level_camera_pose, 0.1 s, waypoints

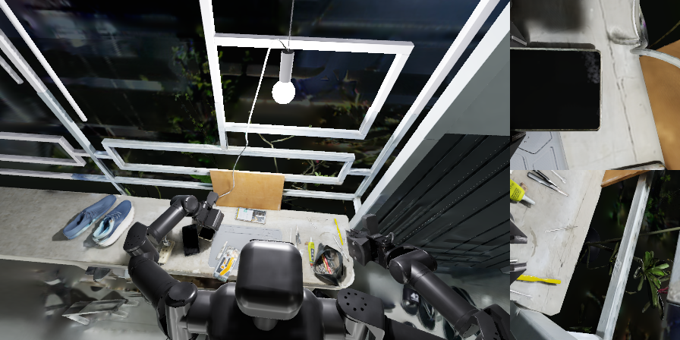R 429 992 416, -20 71 67, 96 0 28, 17. L -244 1171 536, 5 99 16, 94 0 -33, 76. Camera 1199, 0 79 62, 100 0 0
R607748354480571567596500528017 L439793384505599516594500467076

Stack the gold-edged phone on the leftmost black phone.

R607748354480571567596501528017 L433786377503598517598500482062
